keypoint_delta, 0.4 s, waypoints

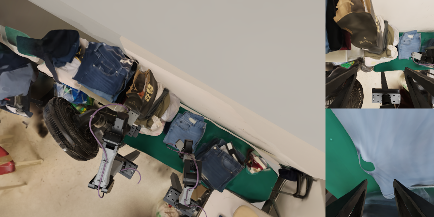R 166 1640 -105, 2 99 13, 74 -10 67, 49. L -168 1198 75, 24 89 38, 86 0 -52, 90. Camera 1698, 0 99 12, 100 0 0

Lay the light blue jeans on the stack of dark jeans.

R500521503504499508497499501
